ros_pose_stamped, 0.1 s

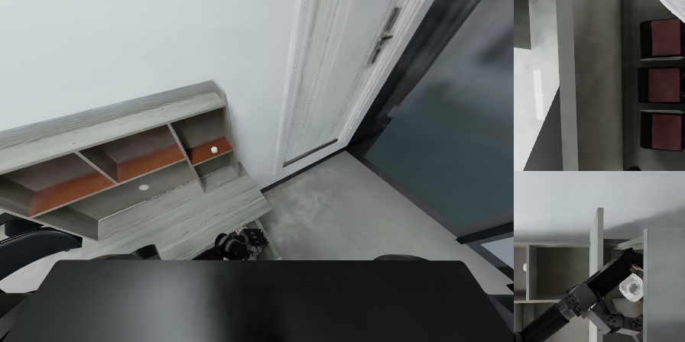R 184 -191 324, 84 -41 -36, 21 84 -49, 105, tips -33 87 166, 37 199 218, 34 227 195, 34 245 163. L 287 47 226, -71 -44 -56, -58 -9 81, 28, tips -19 -100 155, -31 -126 144, -38 -147 121, -38 -164 94. Base. Camera 113 0 1264, 61 1 -79, 0 -100 -1
right_pose: {position: {x: 0.1838, y: -0.1905, z: 0.3236}, orientation: {x: -0.040, y: 0.824, z: -0.276, w: 0.494}}
right_gripper: {position: 0.1052}
right_thumb: {thumb_x: -0.0329, thumb_y: 0.0870, thumb_z: 0.1655}
right_index: {index_x: 0.0374, index_y: 0.1993, index_z: 0.2184}
right_middle: {middle_x: 0.0342, middle_y: 0.2267, middle_z: 0.1947}
right_ring: {ring_x: 0.0341, ring_y: 0.2455, ring_z: 0.1631}
left_pose: {position: {x: 0.2870, y: 0.0469, z: 0.2257}, orientation: {x: 0.716, y: -0.516, z: -0.180, w: 0.433}}
left_gripper: {position: 0.0281}
left_thumb: {thumb_x: -0.0186, thumb_y: -0.1000, thumb_z: 0.1552}
left_index: {index_x: -0.0313, index_y: -0.1258, index_z: 0.1443}
left_middle: {middle_x: -0.0376, middle_y: -0.1467, middle_z: 0.1211}
left_ring: {ring_x: -0.0376, ring_y: -0.1638, ring_z: 0.0942}
base: {forward: 0.0000, left: 0.0000, turn_left: 0.000}

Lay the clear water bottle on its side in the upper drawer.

right_pose: {position: {x: 0.1859, y: -0.1883, z: 0.3242}, orientation: {x: -0.041, y: 0.824, z: -0.276, w: 0.494}}
right_gripper: {position: 0.1050}
right_thumb: {thumb_x: -0.0326, thumb_y: 0.0870, thumb_z: 0.1656}
right_index: {index_x: 0.0379, index_y: 0.1993, index_z: 0.2184}
right_middle: {middle_x: 0.0350, middle_y: 0.2271, middle_z: 0.1949}
right_ring: {ring_x: 0.0342, ring_y: 0.2455, ring_z: 0.1632}
left_pose: {position: {x: 0.2863, y: 0.0469, z: 0.2261}, orientation: {x: 0.720, y: -0.517, z: -0.179, w: 0.428}}
left_gripper: {position: 0.0381}
left_thumb: {thumb_x: -0.0194, thumb_y: -0.0997, thumb_z: 0.1557}
left_index: {index_x: -0.0294, index_y: -0.1365, index_z: 0.1531}
left_middle: {middle_x: -0.0357, middle_y: -0.1579, middle_z: 0.1297}
left_ring: {ring_x: -0.0356, ring_y: -0.1750, ring_z: 0.1022}
